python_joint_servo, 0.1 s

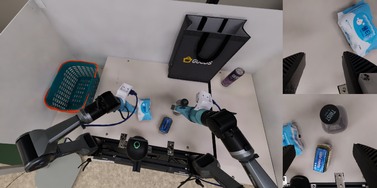R joints 33 60 -60 -5 70 46, 212 -164 346, 39 17 -91, -12 -96 -24, 94. L joints -44 71 -56 10 64 -28, 219 141 288, 31 -7 -95, -29 -96 -3, 58. Camera 1 15 947, 41 7 -91, 16 -99 0
right.servo_j([0.577, 1.054, -1.046, -0.082, 1.219, 0.804])
right.gripper.move(0.094)
left.servo_j([-0.766, 1.239, -0.974, 0.179, 1.117, -0.494])
left.gripper.move(0.058)

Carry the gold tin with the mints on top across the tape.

right.servo_j([0.673, 1.132, -1.019, -0.094, 1.203, 0.954])
left.servo_j([-0.609, 1.156, -0.919, 0.112, 1.086, -0.296])
